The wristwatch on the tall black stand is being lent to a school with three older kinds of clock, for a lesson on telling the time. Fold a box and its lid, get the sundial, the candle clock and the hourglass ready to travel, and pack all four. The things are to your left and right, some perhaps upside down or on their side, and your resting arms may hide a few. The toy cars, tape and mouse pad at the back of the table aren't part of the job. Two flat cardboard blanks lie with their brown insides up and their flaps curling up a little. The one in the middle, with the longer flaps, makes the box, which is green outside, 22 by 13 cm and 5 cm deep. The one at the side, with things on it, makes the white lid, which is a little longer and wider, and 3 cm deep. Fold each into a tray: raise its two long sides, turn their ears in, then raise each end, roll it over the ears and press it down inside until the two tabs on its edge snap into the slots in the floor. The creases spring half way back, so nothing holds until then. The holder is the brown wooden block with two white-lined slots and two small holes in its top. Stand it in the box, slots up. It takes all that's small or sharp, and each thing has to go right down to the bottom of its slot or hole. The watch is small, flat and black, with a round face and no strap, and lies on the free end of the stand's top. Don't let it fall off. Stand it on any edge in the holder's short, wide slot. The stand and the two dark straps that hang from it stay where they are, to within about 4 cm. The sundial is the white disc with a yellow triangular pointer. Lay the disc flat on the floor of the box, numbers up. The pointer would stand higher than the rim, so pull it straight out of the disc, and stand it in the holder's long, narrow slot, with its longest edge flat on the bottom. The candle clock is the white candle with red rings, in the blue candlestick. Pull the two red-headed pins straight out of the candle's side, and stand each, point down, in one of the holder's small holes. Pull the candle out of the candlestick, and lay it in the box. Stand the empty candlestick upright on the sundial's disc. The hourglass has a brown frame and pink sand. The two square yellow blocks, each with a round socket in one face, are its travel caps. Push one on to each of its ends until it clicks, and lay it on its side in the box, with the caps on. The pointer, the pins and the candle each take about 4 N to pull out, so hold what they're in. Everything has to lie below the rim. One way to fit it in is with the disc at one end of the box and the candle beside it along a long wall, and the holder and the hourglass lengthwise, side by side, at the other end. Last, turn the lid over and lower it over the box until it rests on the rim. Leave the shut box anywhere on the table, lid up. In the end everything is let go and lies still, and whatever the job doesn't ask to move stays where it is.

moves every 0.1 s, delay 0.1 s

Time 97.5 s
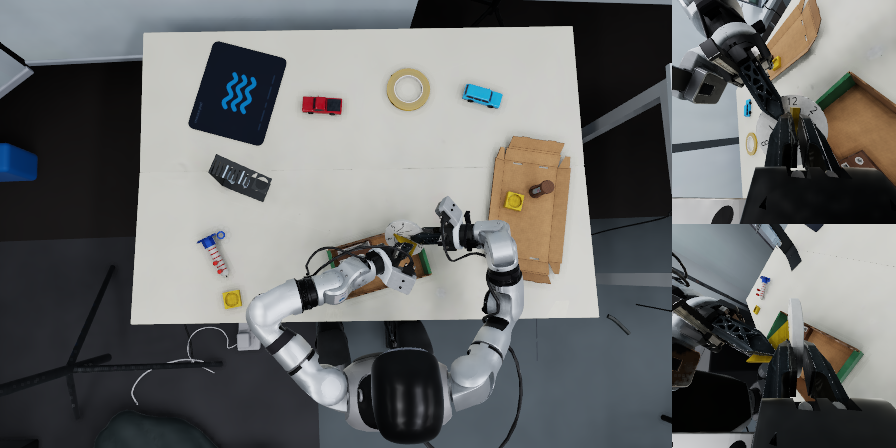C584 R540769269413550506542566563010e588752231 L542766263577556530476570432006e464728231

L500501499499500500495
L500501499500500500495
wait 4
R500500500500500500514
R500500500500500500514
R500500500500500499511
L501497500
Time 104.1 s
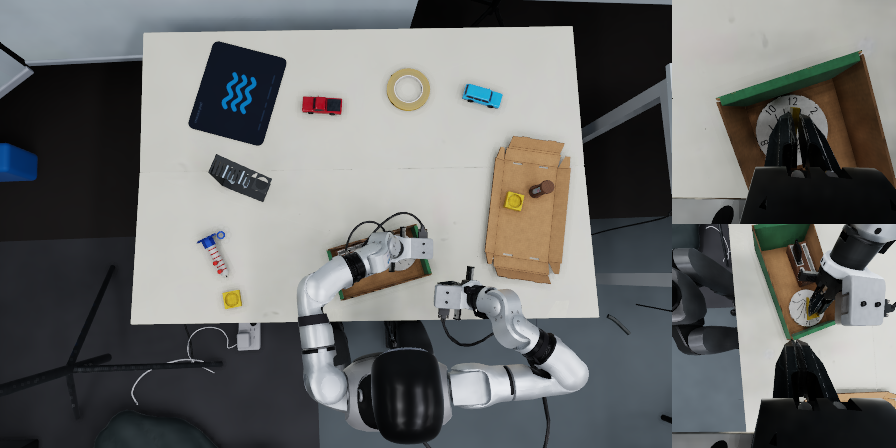C584 R556774241452585523504476597000e609733200 L544800261546588496495498400006e489739241

R496507502514483490500
R494507503514483491500
R496508503513482490500
R496509502512482490500
R496511500511482491500
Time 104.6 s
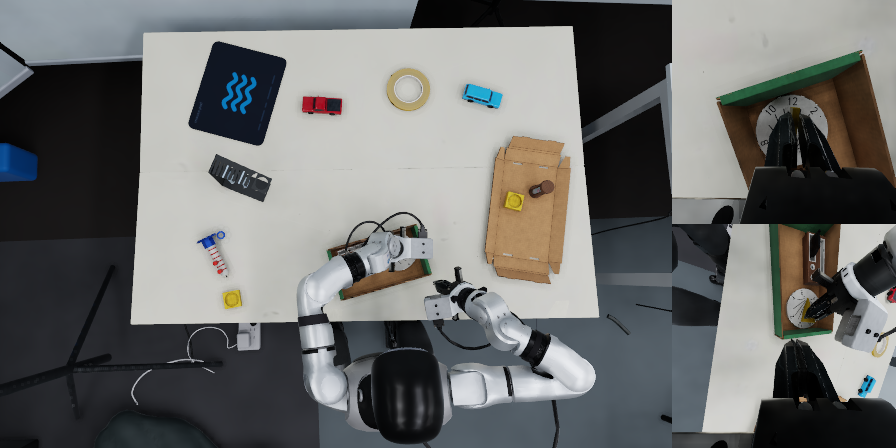C584 R554777243460587530474458587000e607725201 L544800261546588496496498400006e489739241

R496513499510482490500
R499516498508481490500
R498511499506487494500
R500507498503494496500
R500503499
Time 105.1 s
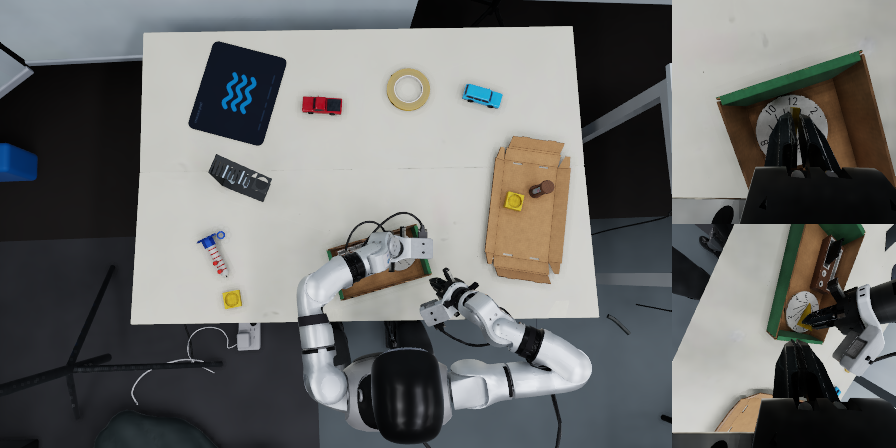C584 R553780244462587532450451572000e608727203 L544800261546588496496498400006e489739241

R499501499
R499501499
hold
hold
R499500499
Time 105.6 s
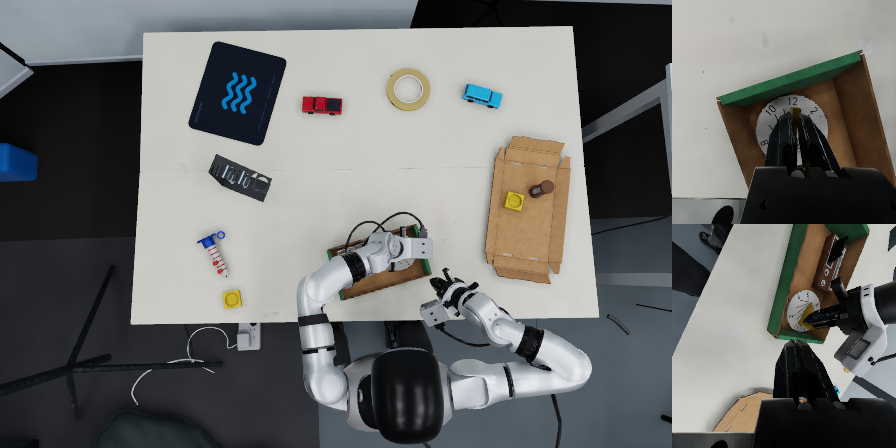C584 R554781244463587533449451571000e608728203 L544800261546588496496498400006e489739241

R498500498
R498500498
R498500498
R498500498
R498499498
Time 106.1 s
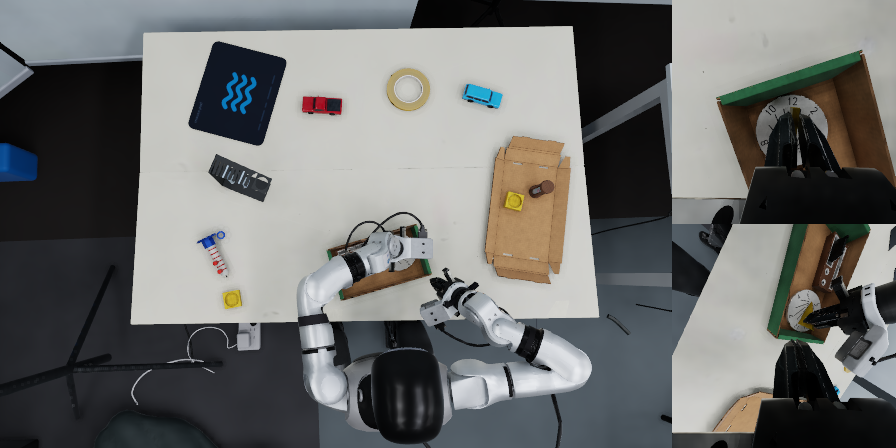C584 R554781244463587533449451571000e608728203 L544800261546588496496498400006e489739241

R498499498
R498500498
R498500498
R498500497
R499501497
R499501497
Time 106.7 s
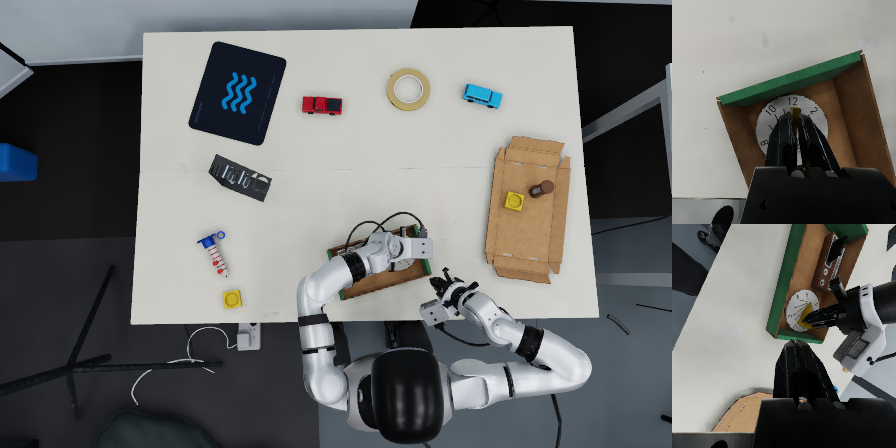C584 R554781244463587533449451571000e608728203 L544800261546588496496498400006e489739241

R499500498
R499500498
R499500498
R498500498
R498500498
R492499501504492501500
R486497503508486501500
R484497507512481500500
R487499509512482498500
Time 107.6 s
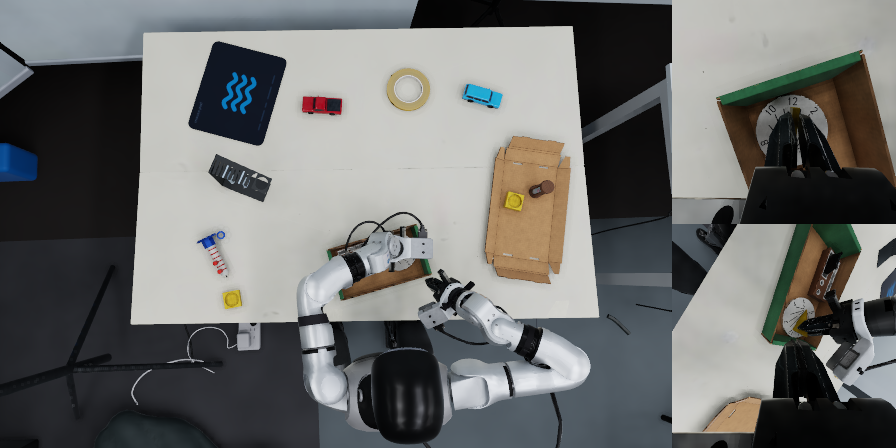C584 R550780244457584533442447562000e608729204 L544800261546588496496498400006e489739241

R492503511512483497500
R497505515513486495500
R501508517513487493500
R502509517513488492500
R504513517513488491500
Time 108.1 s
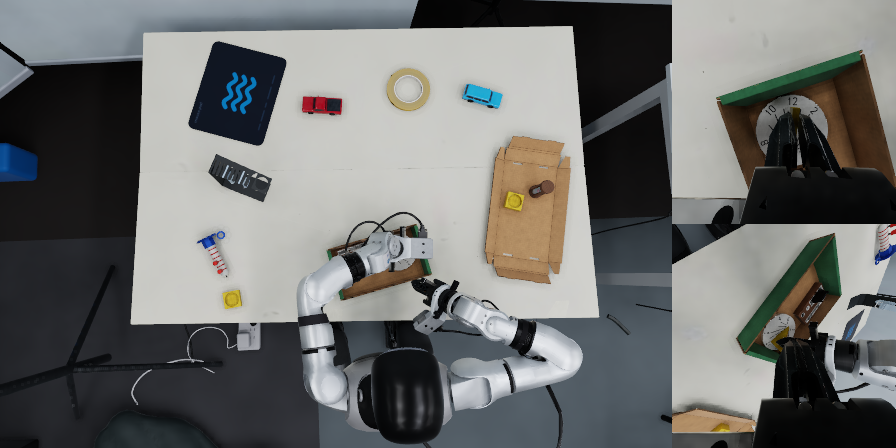C584 R542780243449579533426440530000e607736207 L544800261546588496496498400006e489739241

R505514517513489490500
R506516517513489488500
R508517518512490487500
R509519518512490486500
R510520518512491486500
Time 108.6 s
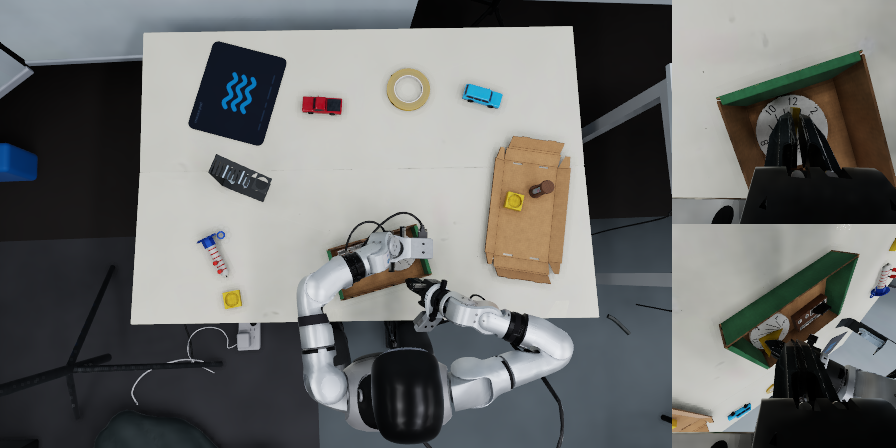C584 R539784245450579534415447498000e606741211 L544800261546588496496498400006e489739241

R511520519513491485500e494516507
R512520519513492484500e493516507
R513520521513492483500
R514520522513493483500
R514520521511494483500
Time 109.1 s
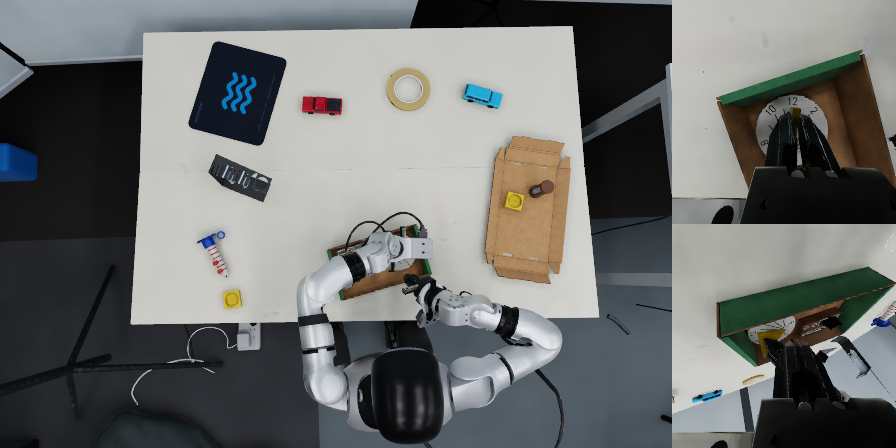C584 R539790247456581540411466470000e603747214 L544800261546588496496498400006e489739241

R514518519510496485500
R513515519508498487500
R512511516505501491500
R512510516505502491500
R512511516506501490500
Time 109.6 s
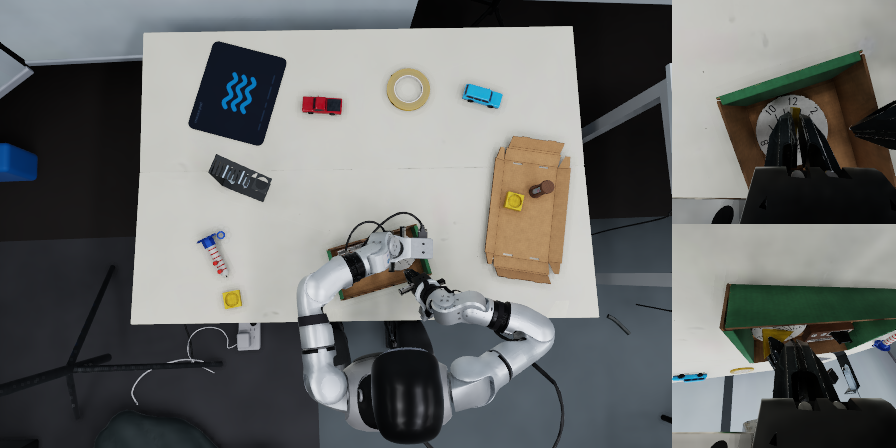C584 R540794250464582545411484456000e601749217 L544800261546588496496498400006e489739241

R512511518507500489500
R513511518507500489500
R512509516504502492500
R511507513502504495500
R510506512501505496500
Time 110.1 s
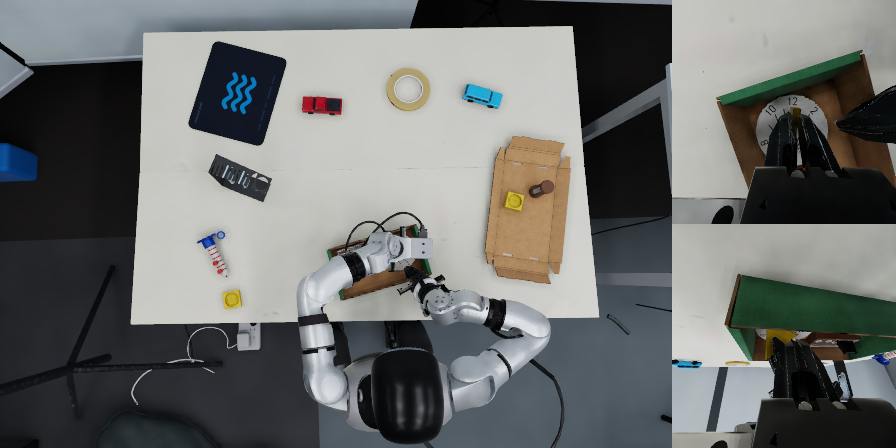C584 R541796252468581549413496450000e600750218 L544800261546588496496498400006e489739241

R510505512501505497500
R509505511500505497500
R510505512500506497500
R508504509500505498500
R504502505
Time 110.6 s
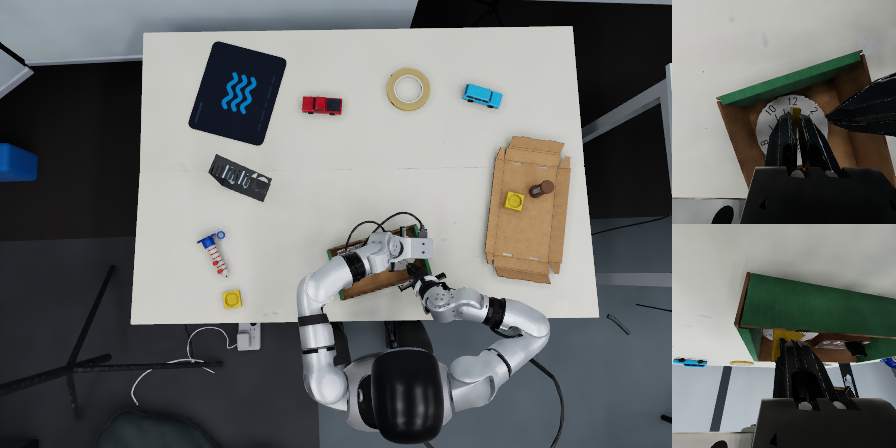C584 R543797254472582550412499453000e599750219 L544800261546588496496498400006e489739241

R502501503
hold
hold
hold
hold
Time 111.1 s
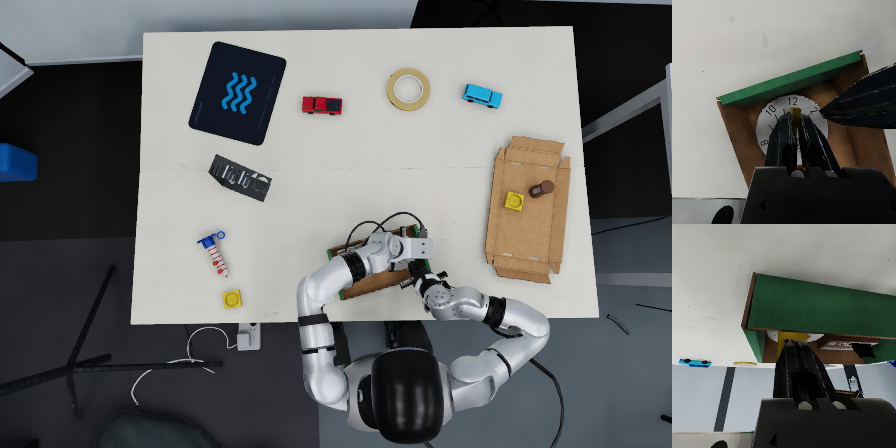C584 R544798255473582551411499454000e599751219 L544800261546588496496498400006e489739241

R499508505501500500500
R499517510502501500500
R500521510
R501519508
R501514504
R501511502
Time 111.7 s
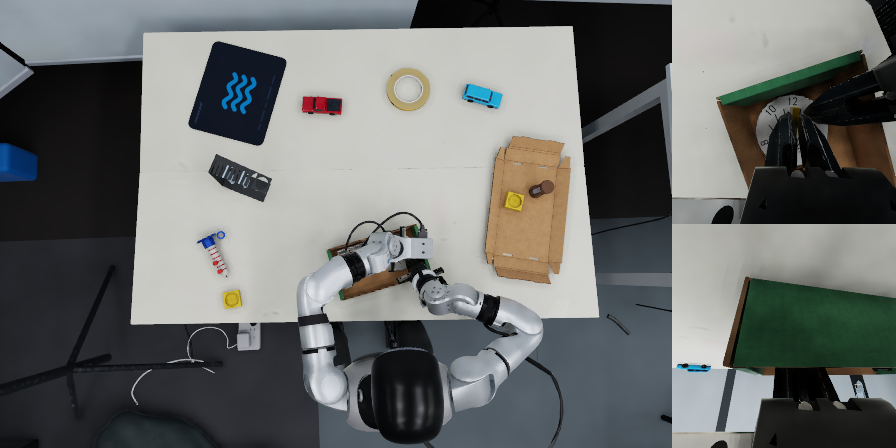C584 R544804258474581552410499456000e597754219 L544800261546588496496498400006e489739241

R501510500
R502513498
R503513495
R503511493497499498500
R503511492497499498500 L501497499
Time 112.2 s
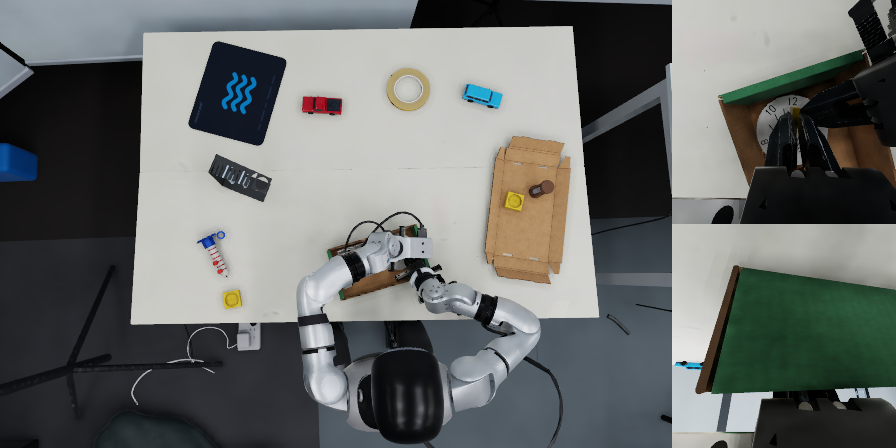C584 R542805261473579555410500456000e597756219 L544800262546589497496499400006e488739241

R504511492496499498500 L501494499
R504511492496499497500 L501491499
R504511491496499497500 L501489499
R504511492496499497500 L501490499
R504511492496499497500 L500491500
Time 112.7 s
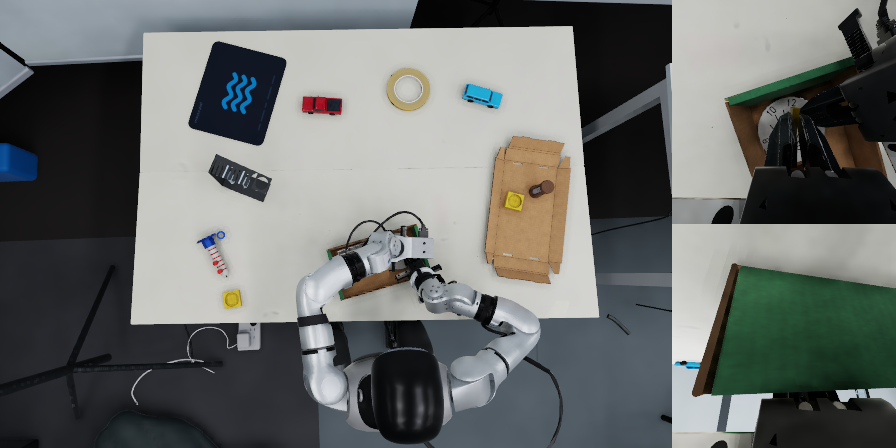C584 R542805261472578556410500456000e597756219 L544797262546589497495499400006e488737241

R504511491496499497500 L500491500
R504511492496499497500 L499491500
R504511492497499497500 L499494500
R504511492496499497500 L499497500
R504511492496499497500
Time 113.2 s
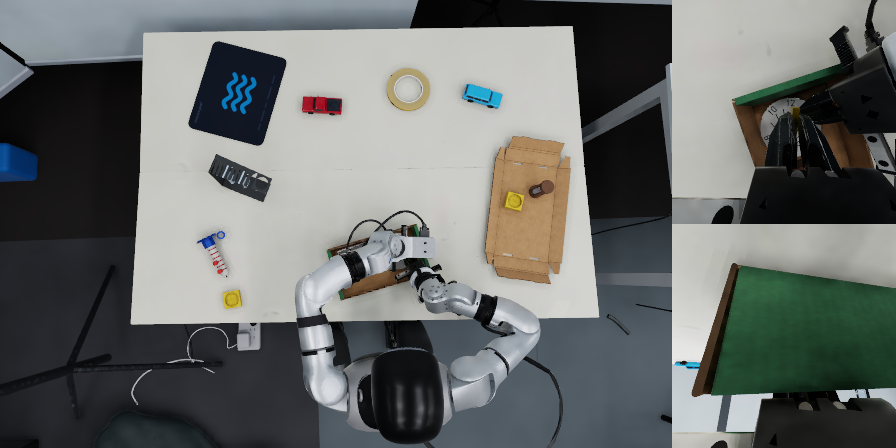C584 R542805261472578556410500456000e597756219 L544794262546589497495499400006e488735241

R504511491496499498500
R504511491496499497500
R504511491496499497500
R504511491496499497500
R504511491496499497500
R504511491496499497500
R504511491496499498500
R504511491496499498500
R504511491496499497500
R504511491496499497500
R504511491496499497500
R504511491496499497528
R504511491496499497528
R505511492496499497520
R510511494497500495500
R511511494497500495500
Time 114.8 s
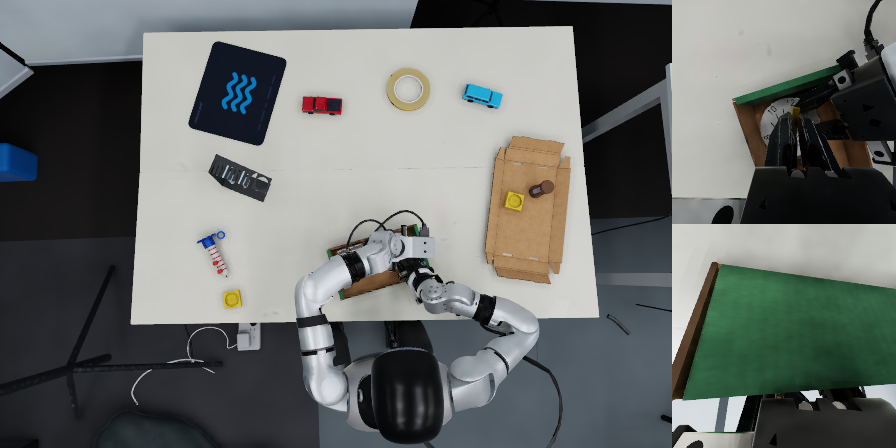C584 R540804260469578555411497455027e596756219 L544794262546589497496499400006e488735241

R511511494497500495500
R511512494497500495500
R511499493497501495500 L500481500
R512486492497501495500 L500462500
R513472488497501495500 L488459498496499494495
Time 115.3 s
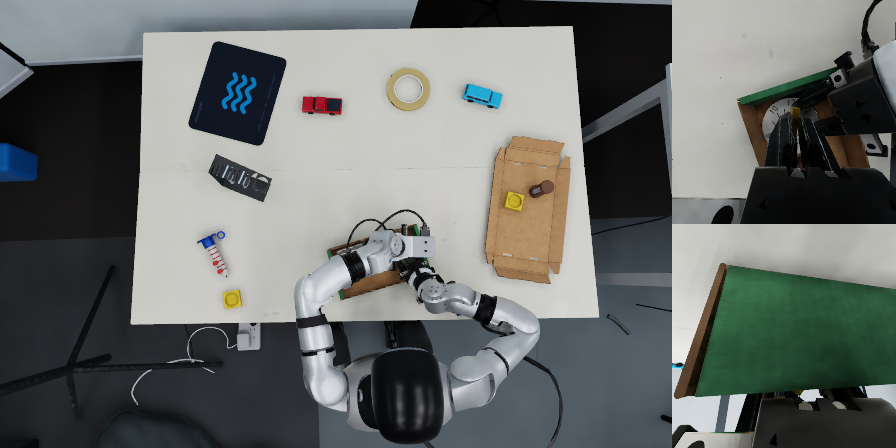C584 R543804260472579554410499455027e597755219 L544790262546589498496500400006e486733241

R504459486 L477468496491497489495
R499468486492503503500 L470479496488496485495
R495481487485507506500 L472485494488497482495
R494492490481511508500 L472489495488496481495
R495496493480513508500 L473488496489496480495
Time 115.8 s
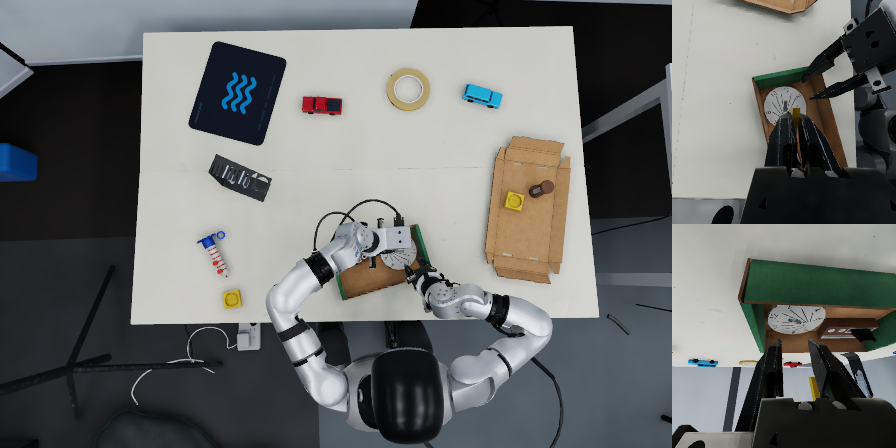C584 R544792256474584547408494461028e599748220 L531778263562578491503486401006e472729236

R494496495481514508500 L476487497490495480495
R494496496481514508500 L476487499491494480495
R494496496481514508500 L477487500492493480495
R494495497481514508500 L477487501492492479495
R494494498481513508500 L479487502493491479495
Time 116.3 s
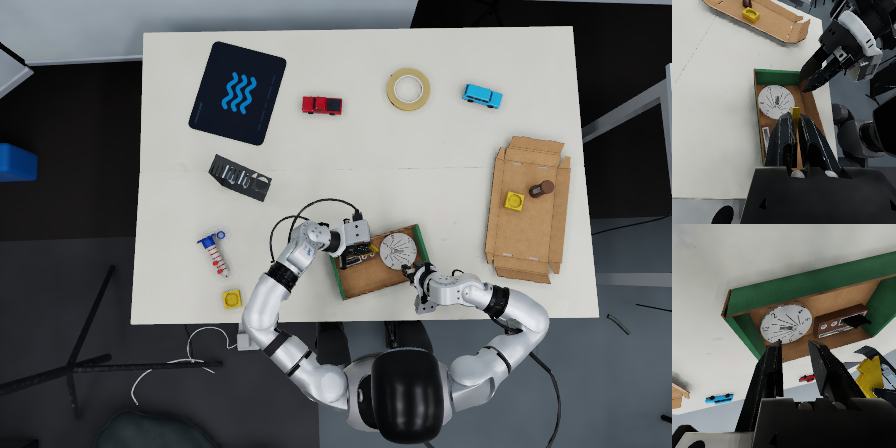C584 R541790253471591528404475485028e597747223 L519774262582556488507469405006e460734228

R494494498481513508500 L479487503493491479495
R494494498481513508500 L481487503494491480495
R493493499481514508500 L481488503494490480495
R493492500481514508500 L483488504495488480495e491515485
R492492500481514508500 L485489504495487480495e492515485
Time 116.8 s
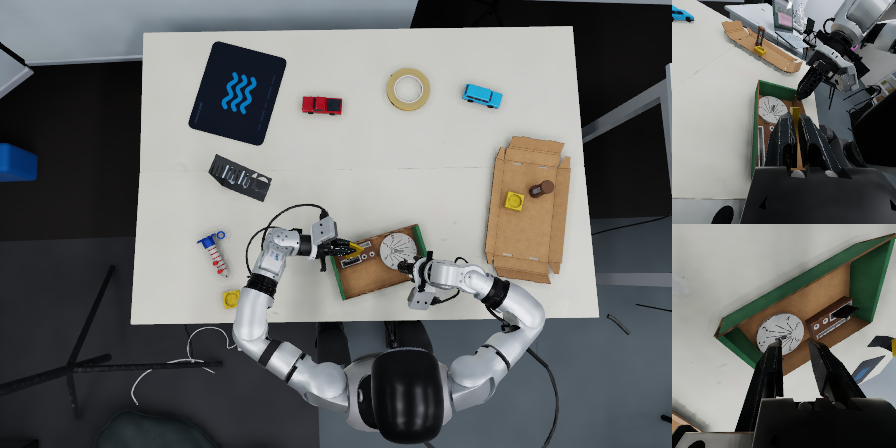C584 R539789252464593509408463512028e596747226 L510770262595530496510456411006e454738222

R492492501482513508500 L487488505497487480495
R492491501482513509500 L489486506498487480495
R493491502482513509500 L493489506498486481495
R492490502481513509500e497494505 L496491506498486481495
R492490502481513508500e497493506 L499493503499490488495
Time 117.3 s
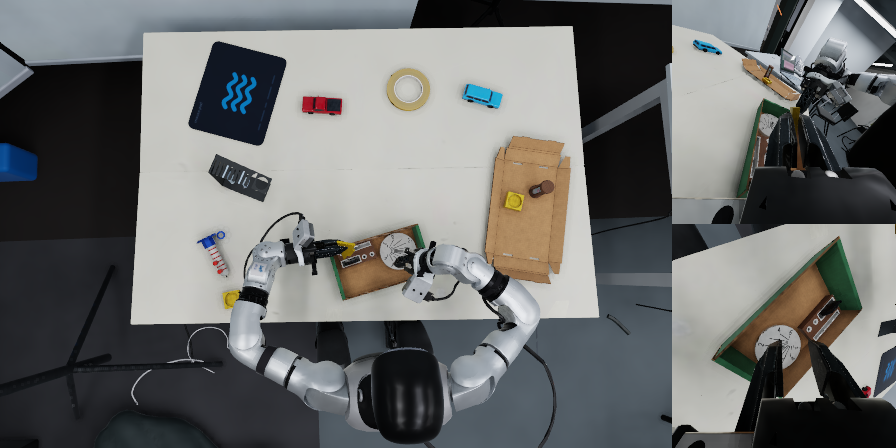C584 R535786252453588492418460541028e594748227 L505767264599503515514447417006e451744216

R492490502481513508500 L499495502500495494495
R492492502481514508500 L500497500
R491490503481513509500 Le500507497
R491489504481513509500 Le500507496
R492488505481512509500
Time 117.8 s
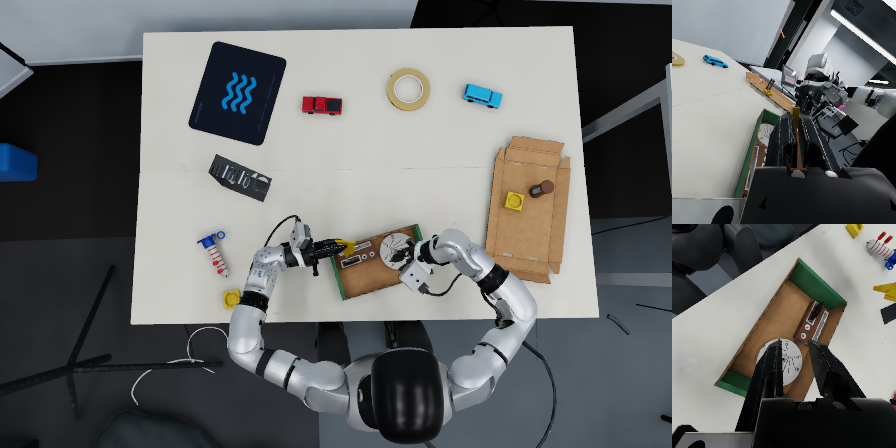C584 R532783253441578479433467566028e592747229 L505765265598495521515445418006e451745214

R492488505481512509500
R492488505481512509500e497497504
R491488506481513509500e497496503
R491488506481512509500
R491488507481512510500
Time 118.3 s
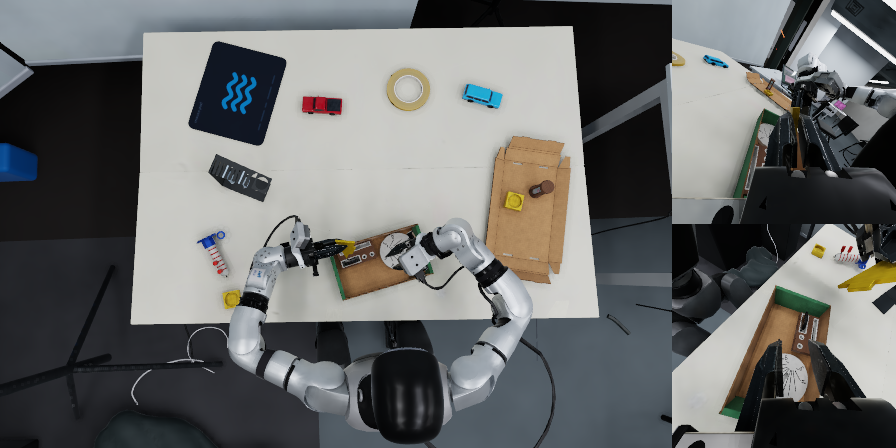C584 R528780254428563471450481584028e590748231 L505765265598495521515445418006e451746213

R491487507482512510500
R492487508481512510500
R492486508481512510500
R491486508481511510500 Le501506498
R492485509481511510500 Le501506498
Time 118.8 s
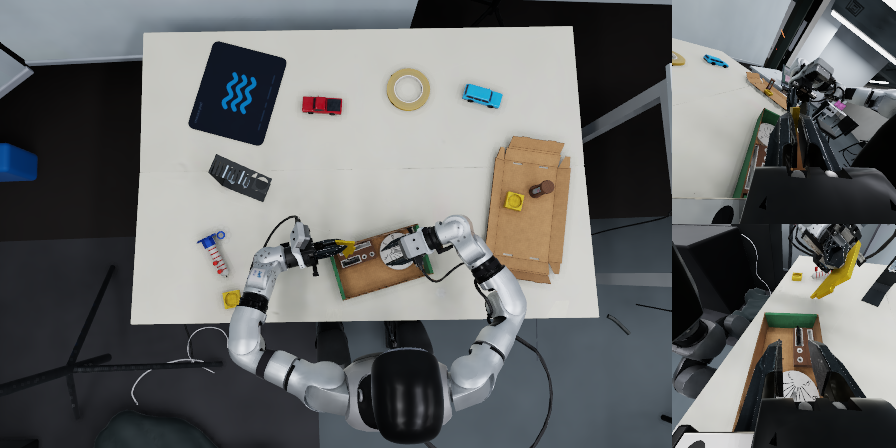C584 R525776257415544470467502594028e588750231 L505765265598495521515445418006e451747213

R491485509481511511500
R492485510481511511500 L500498501
R491486510482511511500
R491485511482511511500
R492486511483510511500
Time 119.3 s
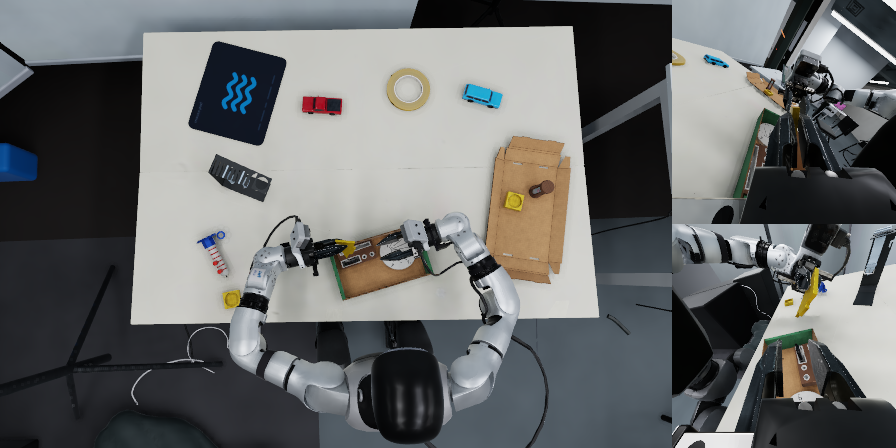C584 R521772260406523474480525595028e585753232 L505765265598495521515445418006e451748213

R493486511485508510500
R495488509487507508500e498499502
R495489508489506507500
R495489507490505507500
R495489508491506507500
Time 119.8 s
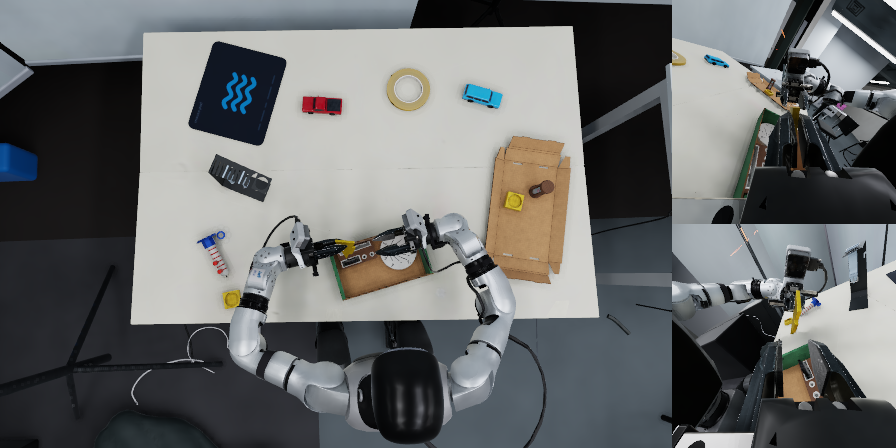C584 R518769263402507482487544589028e584755232 L505765265598495521515445418006e451748213

R495489507492505506500
R497491505495503505500
R498493503498501503500
R499494503
R499494502
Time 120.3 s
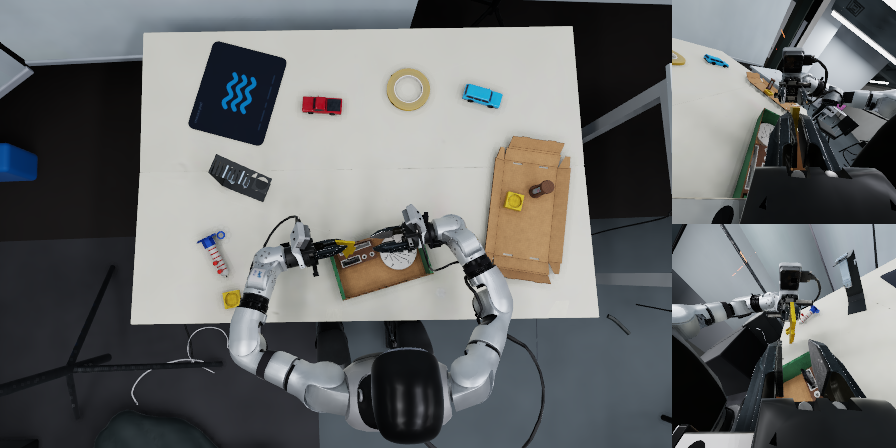C584 R517767265401501487489551585028e583755232 L505765265598495521515445418006e451748213

R499494502
R499493501
R499494501
R500496500
hold
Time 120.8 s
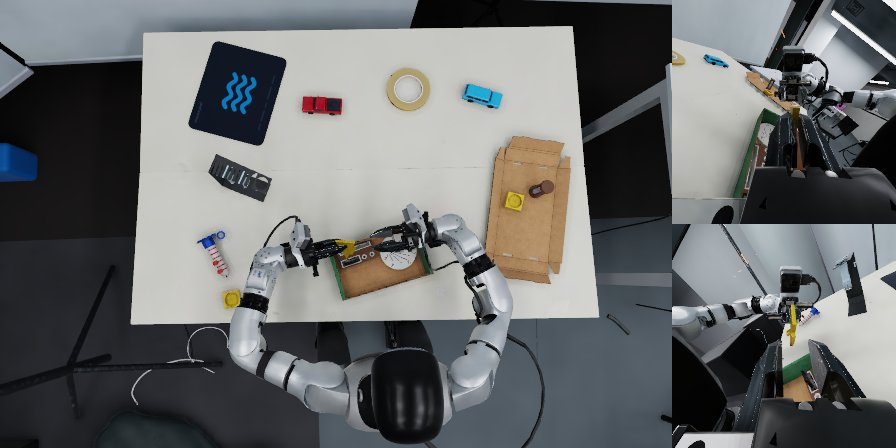C584 R517766265401499487488551585028e583755232 L505765265598495521515445418006e451748213

hold
hold
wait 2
R490501500497498501500
R482502500495497501500
R481504500494496500500
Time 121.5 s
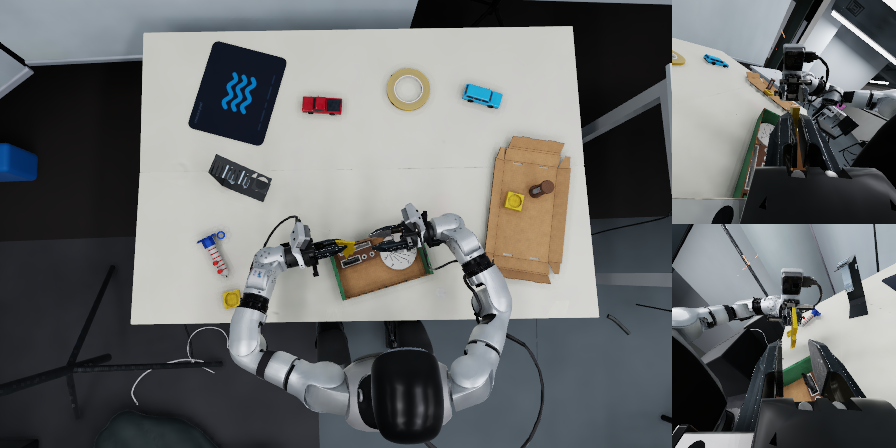C584 R515765266401498486487551585028e582755233 L505765265598495521515445418006e451748213

R485506498495497499500
R488505497496498499500
R489504497
R491503498
R491503498
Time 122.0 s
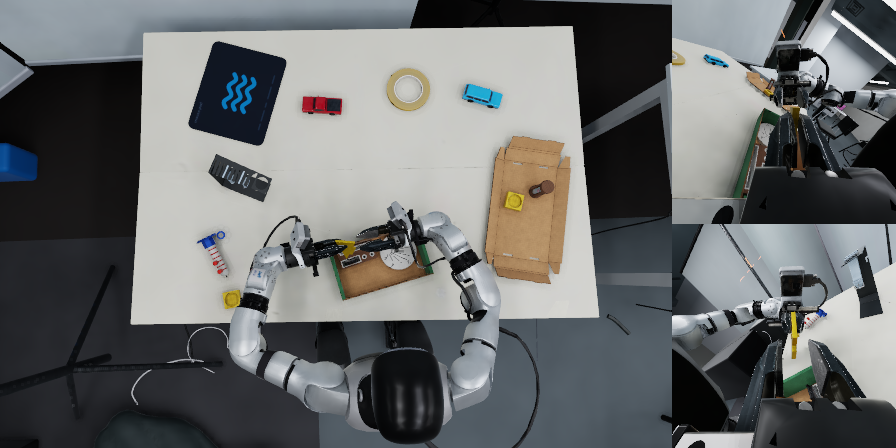C584 R509766265402496483484555582028e576756235 L505765265598495521515445418006e451748213

R491503497
R490502497
R490501496
R492501496
R496501497
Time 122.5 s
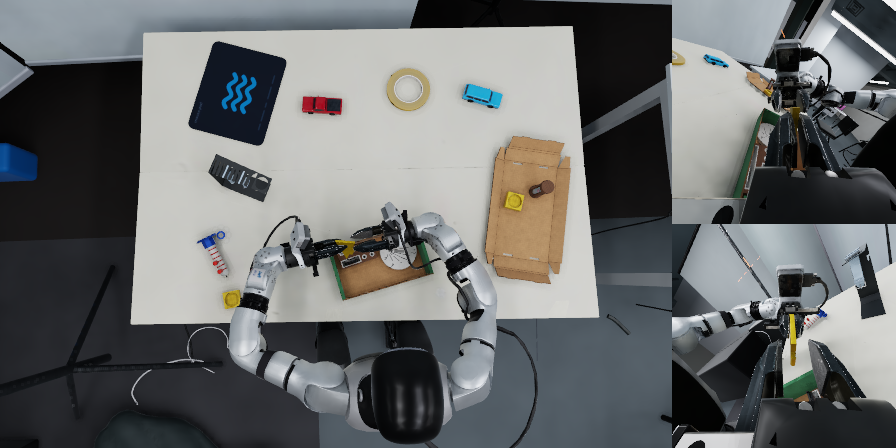C584 R505766265401497483484556582028e575756235 L505765265598495521515445418006e451748213

R498501498
R498502498
R498502498
R498502498
R499501498
hold
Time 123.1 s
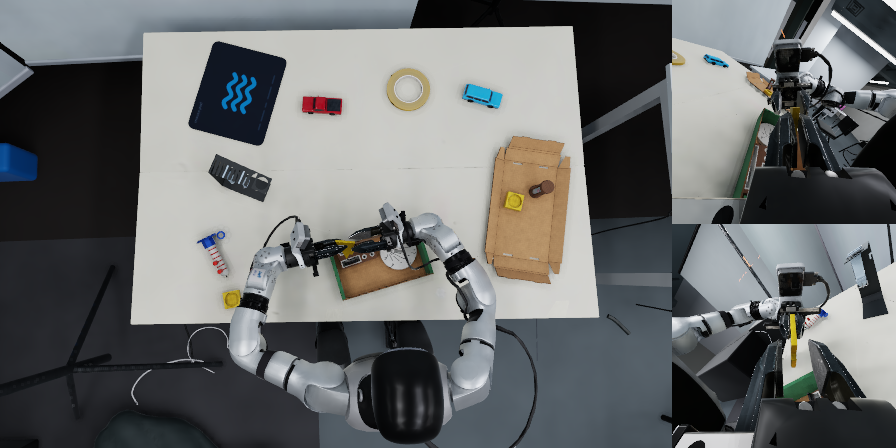C584 R505766265402497483484556581028e574756235 L505765265598495521515445418006e451748213

hold
R500500499500500500473
R500500499500500500473
R500500500500500500486
R500500500500500500495
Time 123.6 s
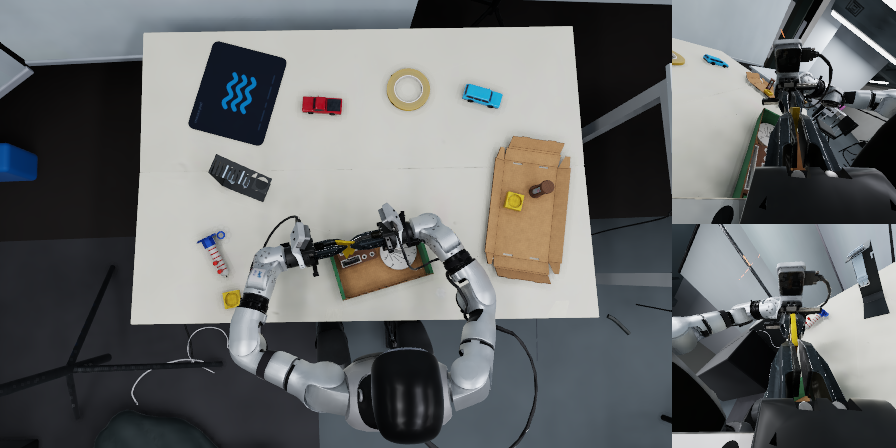C584 R504766264402497482484556581006e574756235 L505765265598495521515445418006e451748213

R500500500500500500495
R500500500500500500495
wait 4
L500500500500500500540
L500500500500500500540
L500500500500500500532
L500500500500500500512
hold
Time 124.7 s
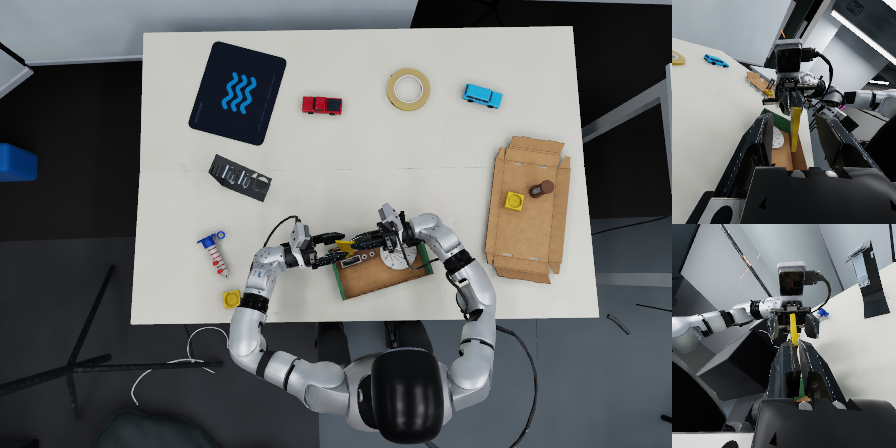C584 R504766264402497482484556581006e574756235 L505765265598495521515445418046e451748212

hold
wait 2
L485500496
L470501493
L474501495
R500504500503498495495 L471501497499496502500
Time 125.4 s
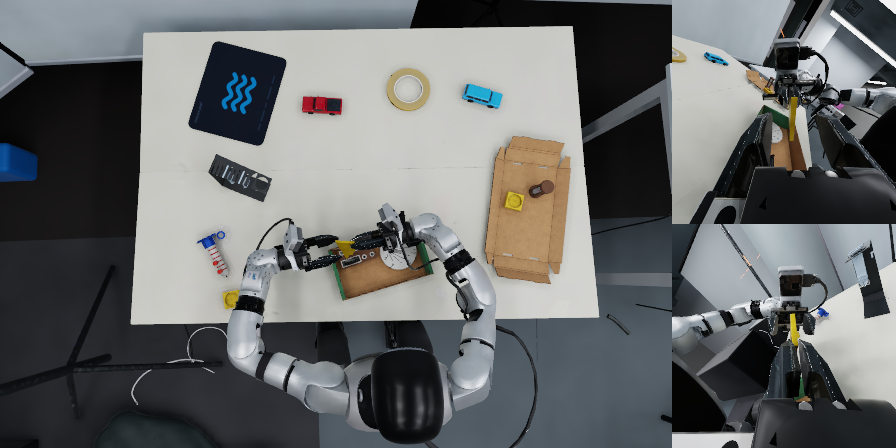C584 R504766264402497482484556581006e574756236 L500766263598495520514444418047e450747211

R500509500507496491495 L466502497498493504500
R501511499508495488495 L461503497497491505500
R502514499509495486495 L461504498496489507500
R501514499511494485495 L459506499495487509500
R502512499509495487495 L468504500496489508500
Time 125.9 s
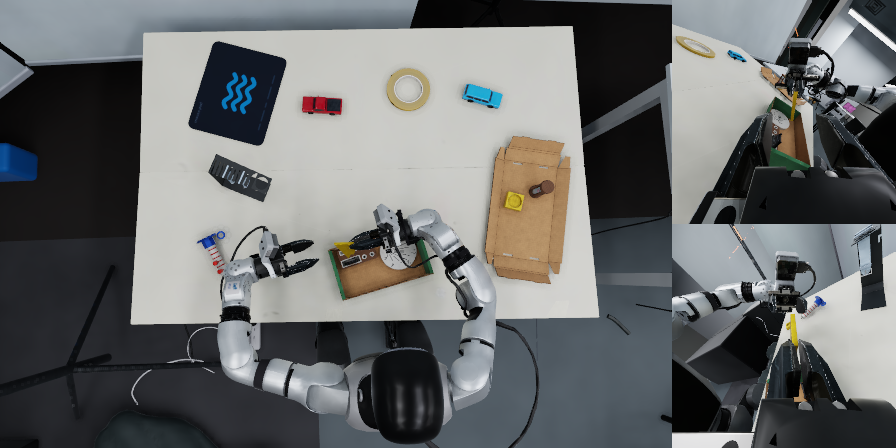C584 R504770264404513477486549586006e573753237 L486768262595504531527442423047e447743206

R502513500509495486495 L468505501496487508500
R502515500510494484495 L463508500494485510500e496492486
R502511501508496488495 L470506500495488508500e497495488
R503513500509496487495 L469505501496488509500
R503514500511495485495 L463504502496486511500
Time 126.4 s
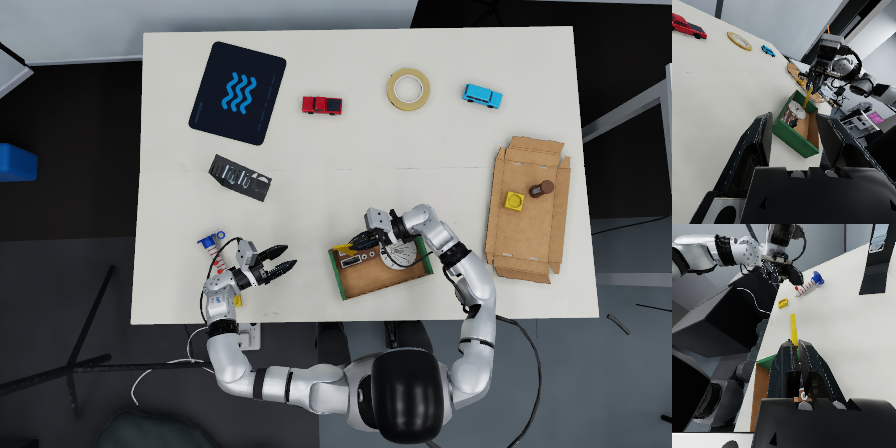C584 R504775263410534472487540591006e571748240 L473771261587518546547441434047e445739201

R502516501514493481495 L456510499493482513500
R503518502514493481495 L457510500493481513500
R503518501513493480495 L458511499493481513500
R504518502514494480495 L459511499493481513500
R504518502514494480495 L460513498492481513500
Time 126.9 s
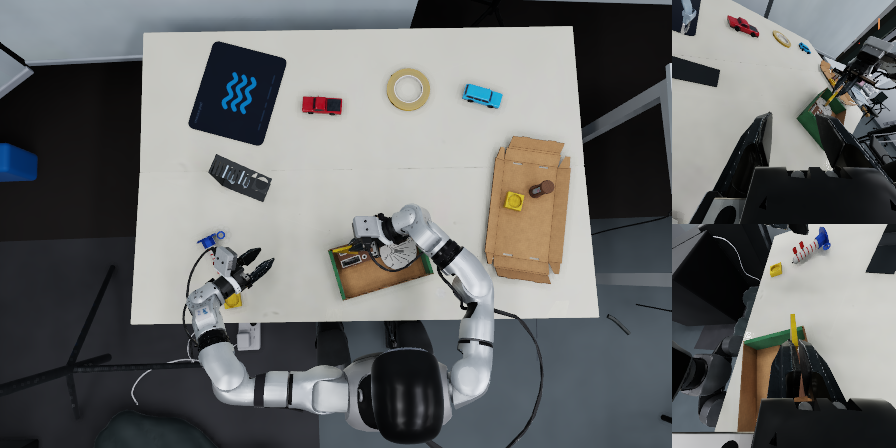C584 R505781263426561472485526595006e568743242 L457776261569537562571446454047e445733198

R504518502514494481495 L461513498492481514500
R504517503514494481495 L463513497492481514500
R505517504515494480496 L465514497492481514500
R505516505515494480496 L466514497492481513500
R506516506515494480496 L467514496492481513500
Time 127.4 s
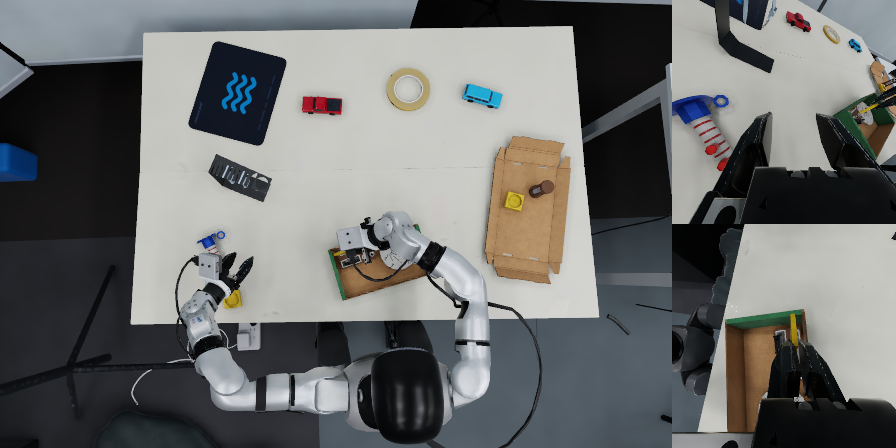C584 R505788262449583479479512597006e561739243 L442782261541556572589458482047e445728196

R506516507515494481496 L468514495492481514500
R507516507515495481496 L469515494491481514500
R507510507511498487496 L471515494491482514500
R506505508507500493496 L472514494492482514500
R504501508503501497496 L481509495495488510500
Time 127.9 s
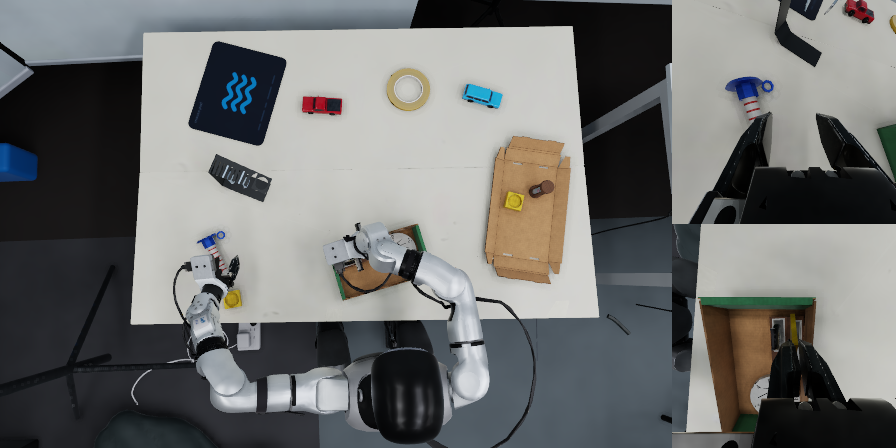C584 R506794261472595489470502595006e554736243 L430789260510569571596476510047e446727196

R503500508503501498496 L485506498496489508500
R503499507503501499496 L486503502497489508500
R503498506 L486505500496489508500
R502499506 L488505497496492507500
R501499504 L489505497496493506500
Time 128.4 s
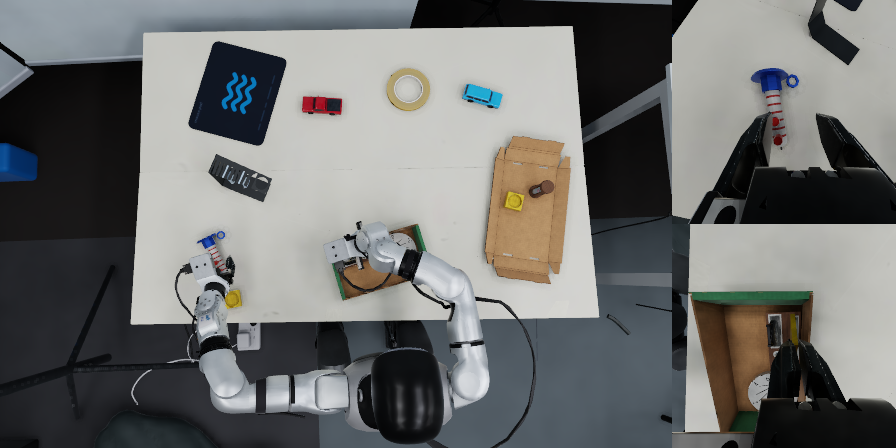C584 R507794262474596491470501596006e554736243 L425793259491574567595487527047e445729195

R501500502 L490506497496493506500
L490507496496492507500
L489507495496492508500e498514495
L490506496496493507500e498516494
L491501498497496505500
